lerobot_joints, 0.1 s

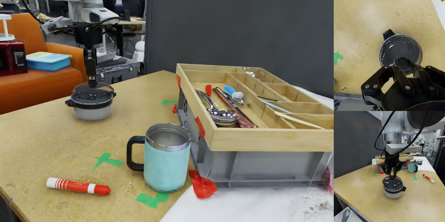R joints 5 32 22 -113 -20 143 64, 548 283 107, 2 0 -100, 41 91 1, 31. Camera 276 -358 344, 61 67 -43, 76 -64 8
{"j1.pos": 5.5, "j2.pos": 32.4, "j3.pos": 22.5, "j4.pos": -113.0, "j5.pos": -20.3, "j6.pos": 142.8, "j7.pos": 63.7, "grip.pos": 36}

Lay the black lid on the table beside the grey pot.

{"j1.pos": 4.7, "j2.pos": 31.0, "j3.pos": 23.6, "j4.pos": -113.3, "j5.pos": -18.6, "j6.pos": 140.2, "j7.pos": 62.7, "grip.pos": 0}
